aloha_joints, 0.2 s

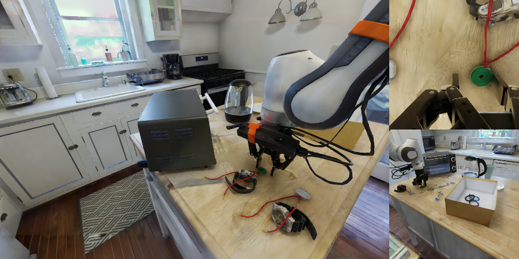R joints 12 13 -5 -142 2 155 92, 475 52 16, 1 0 -100, 100 6 1, 46. Camera 302 467 382, 71 -53 -47, -63 -78 -6
[0.203, 0.227, -0.086, -2.483, 0.042, 2.706, 1.607, 0.52]

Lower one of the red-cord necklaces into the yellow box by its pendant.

[0.202, 0.257, -0.079, -2.447, 0.054, 2.692, 1.610, 0.52]
